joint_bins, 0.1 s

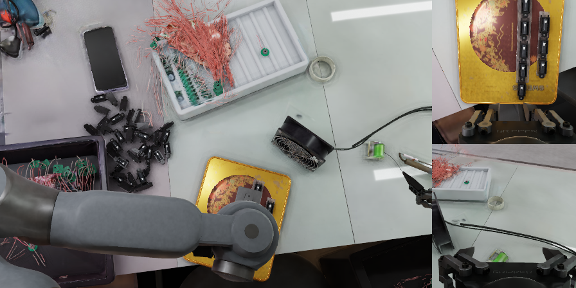R joints -121 72 70 134 19 -32 -37, 299 -345 156, 78 20 -59, 26 -97 1, 102. L joints -10 -56 78 -131 -160 11 -79, 177 66 89, -9 4 -100, -40 -92 0, 37. Camera 186 93 1000, 24 -4 -97, -16 -99 0

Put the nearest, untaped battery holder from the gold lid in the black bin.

128 128 128 128 128 128 128 255 130 125 129 130 129 126 128 94
